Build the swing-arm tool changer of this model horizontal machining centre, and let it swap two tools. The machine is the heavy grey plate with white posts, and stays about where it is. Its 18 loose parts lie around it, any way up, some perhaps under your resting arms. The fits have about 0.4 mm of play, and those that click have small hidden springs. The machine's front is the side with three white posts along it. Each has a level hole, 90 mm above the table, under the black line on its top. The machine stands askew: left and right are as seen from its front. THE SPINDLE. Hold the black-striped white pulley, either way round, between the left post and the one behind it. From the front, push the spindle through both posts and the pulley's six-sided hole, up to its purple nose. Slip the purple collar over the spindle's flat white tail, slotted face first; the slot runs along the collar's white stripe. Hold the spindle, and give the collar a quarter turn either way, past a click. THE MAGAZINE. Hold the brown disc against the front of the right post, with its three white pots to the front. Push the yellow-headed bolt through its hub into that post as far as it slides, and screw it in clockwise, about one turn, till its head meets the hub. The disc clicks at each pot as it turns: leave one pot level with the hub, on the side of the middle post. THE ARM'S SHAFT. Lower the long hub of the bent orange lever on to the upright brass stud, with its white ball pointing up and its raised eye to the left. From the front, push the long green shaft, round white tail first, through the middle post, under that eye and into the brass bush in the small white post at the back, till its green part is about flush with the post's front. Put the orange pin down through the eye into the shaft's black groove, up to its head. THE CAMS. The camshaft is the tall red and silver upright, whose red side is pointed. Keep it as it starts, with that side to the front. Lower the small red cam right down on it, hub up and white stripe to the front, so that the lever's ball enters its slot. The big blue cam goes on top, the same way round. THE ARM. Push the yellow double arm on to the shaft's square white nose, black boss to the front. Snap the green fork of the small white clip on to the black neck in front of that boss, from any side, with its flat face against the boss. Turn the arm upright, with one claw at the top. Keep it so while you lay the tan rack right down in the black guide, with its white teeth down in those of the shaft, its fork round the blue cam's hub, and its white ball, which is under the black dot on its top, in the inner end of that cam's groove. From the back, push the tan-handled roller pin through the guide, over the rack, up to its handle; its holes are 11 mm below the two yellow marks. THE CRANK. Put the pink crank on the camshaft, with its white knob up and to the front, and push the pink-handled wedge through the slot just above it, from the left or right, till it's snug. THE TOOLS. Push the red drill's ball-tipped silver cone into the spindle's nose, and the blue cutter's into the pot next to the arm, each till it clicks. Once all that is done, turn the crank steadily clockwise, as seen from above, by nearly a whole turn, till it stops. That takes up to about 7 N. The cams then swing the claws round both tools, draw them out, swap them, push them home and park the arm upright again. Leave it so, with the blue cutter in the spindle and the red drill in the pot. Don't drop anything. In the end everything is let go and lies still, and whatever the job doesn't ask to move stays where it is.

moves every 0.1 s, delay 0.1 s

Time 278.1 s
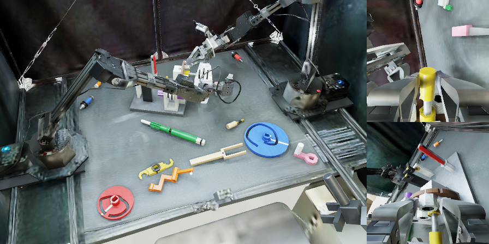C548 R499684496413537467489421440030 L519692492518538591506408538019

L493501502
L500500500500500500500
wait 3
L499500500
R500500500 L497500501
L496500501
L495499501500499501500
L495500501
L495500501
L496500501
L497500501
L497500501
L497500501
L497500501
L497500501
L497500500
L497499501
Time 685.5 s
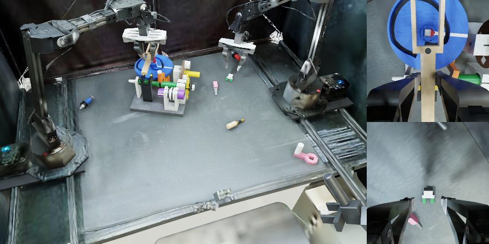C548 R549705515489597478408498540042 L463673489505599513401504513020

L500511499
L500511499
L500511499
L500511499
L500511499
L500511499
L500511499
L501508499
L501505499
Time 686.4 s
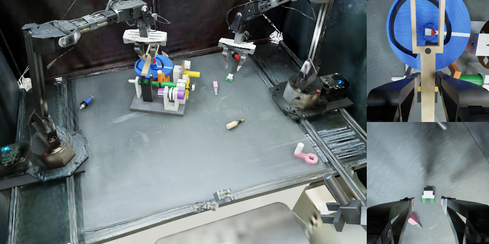C548 R549705515489597478408498540042 L463675489504599512401502513020

L501503499
L500502499
hold
L500502499
L500502499
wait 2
L501502499
L501504499
L501505499
L500505499500500499490
L499505498
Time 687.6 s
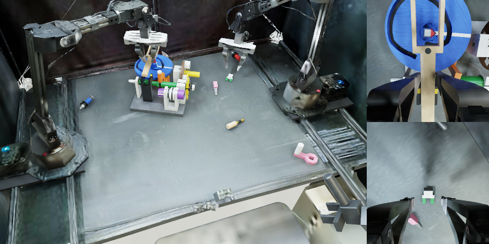C548 R549705515489597478408498540042 L464676490504599512401503513020

L500502498
hold
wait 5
L500500499
L500501500
L500502500
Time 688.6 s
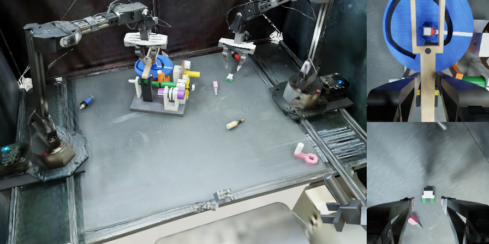C548 R549705515489597478408498540042 L464677489504599512401503513020

L500502500
L500502500
L500502500
L500503500
L500504500
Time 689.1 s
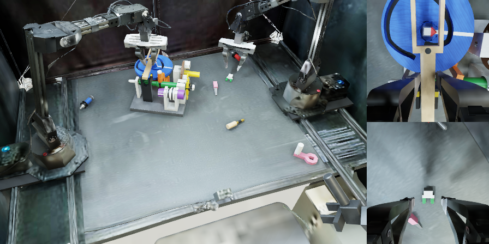C548 R549705515489597478408498540042 L464679489505599512401503514020

L500502500
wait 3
L500502500
L500504499
L500504500
L500504501
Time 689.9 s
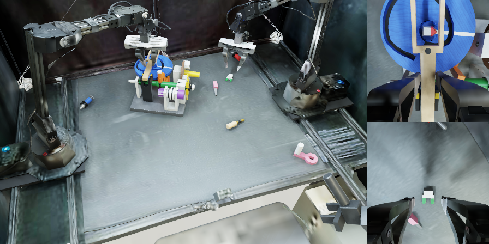C548 R549705515489597478408498540042 L464680489505599512401503514020

L499504500
L500505500
L500504500
L500503500
L500502500
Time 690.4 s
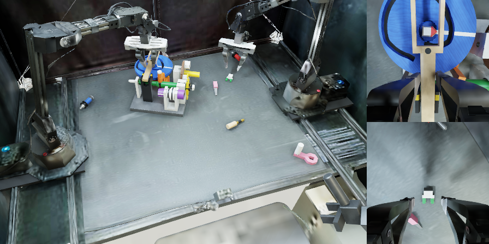C548 R549705515489597478408498540042 L464681489505599512401503514020

hold
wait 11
L500501500
L500502500
L500503500
L500503500
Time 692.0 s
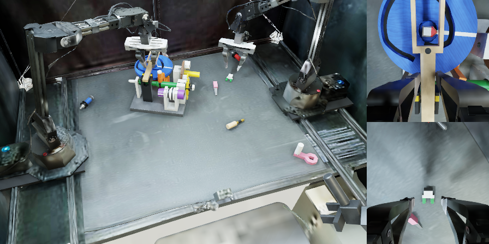C548 R549705515489597478408498540042 L464681489505599512401503514020

L500503499
L500502499
L500502499
L500502500
L500502500
L500502499
L500502499
L500502499
L499503499
L500503499
L500503499
L500503499
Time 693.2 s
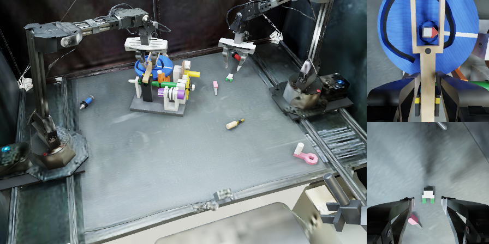C548 R549705515489597478408498540042 L464682489505599512401503514020

L500503499
L500502499
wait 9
L500501500
L499502501
L500502501
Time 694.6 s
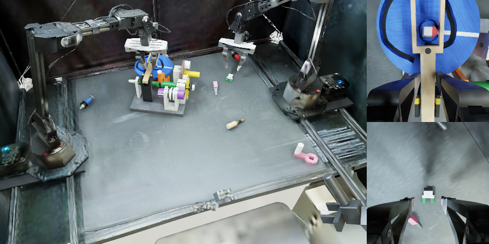C548 R549705515489597478408498540042 L464683489505599512401503513020

L500502501
hold
hold
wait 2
L500501500
L500502500
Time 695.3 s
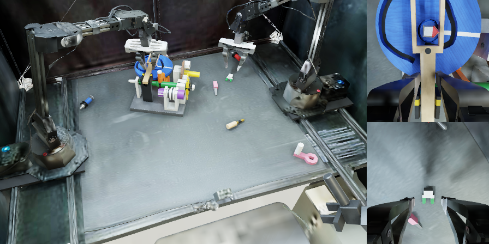C548 R549705515489597478408498540042 L464684489505599512401503513020

L500503500
L500500500
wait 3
L499501500
L498502499
L498502499
L498502499
L500500500
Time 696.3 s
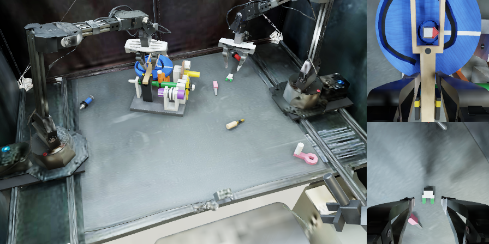C548 R549705515489597478408498540042 L464684489505599512401503513020

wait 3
L500499500
L499499500
L499498500
L498497500
L498497500
L498497501
L499497501
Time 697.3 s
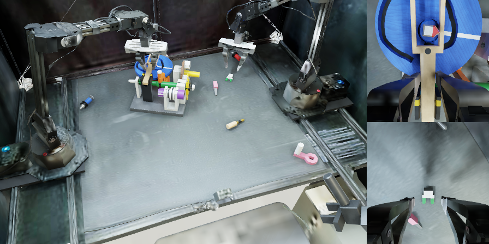C548 R549705515489597478408498540042 L463684489505599512401503513020

L499497501
L499497501
L499497501
L499497501
L499497501
L499497501
L499497501
L499497502
L499497502
L500497501
L500498501
L500498502
L500498502
L500498501
L500498502
L500498502
L500498502
L500498502
L500498502
L500498501
L500498501
L500498501
L500499501
L500500501
L500501501
L500502501
L500503500
L500504500
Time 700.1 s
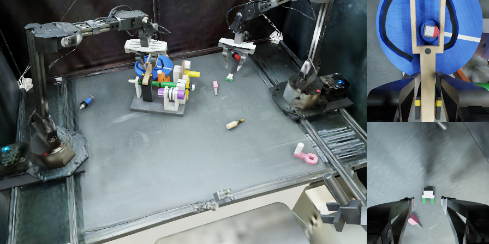C548 R549705515489597478408498540042 L463684489505599512401503513020

L500504499
L499504499
L499504498
L499504498
L499504498
L499504498
L499504498
L499504498
L499504498
L499503498
L500502498
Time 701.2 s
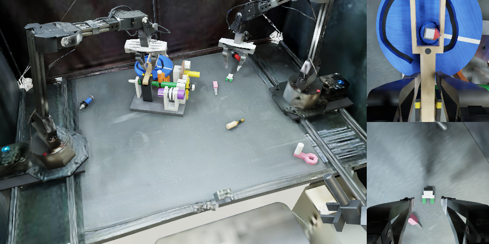C548 R549705515489597478408498540042 L463684490505599512401504513020

L500500500
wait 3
L501499500
L501497500
L502497499
L502496500
L503497500
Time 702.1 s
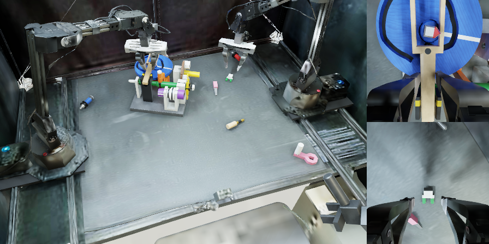C548 R549705515489597478408498540042 L463684489505599511401503513020

L502497501
L502498501
L503498501
L503498501
L503498501
L502498501
L503498501
L502498501
L502498501
L502499501
L502499501
L502499501
L502499501
L502499501
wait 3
L501501500
L501502500
L500503500
L500504500
L500503499
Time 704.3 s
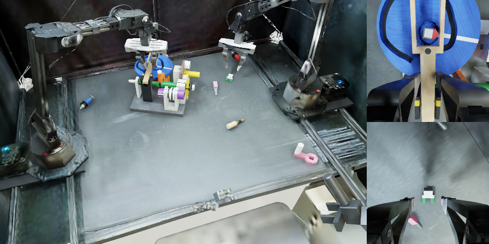C548 R549705515489597478408498540042 L464683490505599512401503513020

L500503498
L500503498
L500503498
L500503498
L500503498
L499503498
L499503498
L500502498
L500502498
L500502498
L500502498
L500502498
L500502498
L499502498
L499502498
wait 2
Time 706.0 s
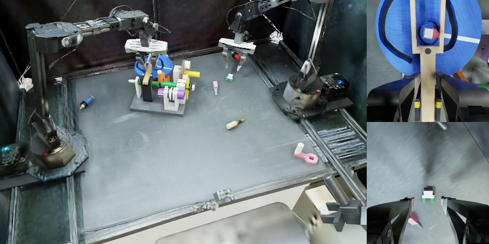C548 R549705515489597478408498540042 L464684490505599512401503513020

L500501499
L500502500
L500502500
L500500500
hold
L500499500
hold
L499498499
L499497498
L499496498
L499494497
L499494497
L499495497
L500495498
L500495498
L499495499
L499495499
L500495498
L500495498
L500495498
L500495498
L499495499
L500495499
L500496499
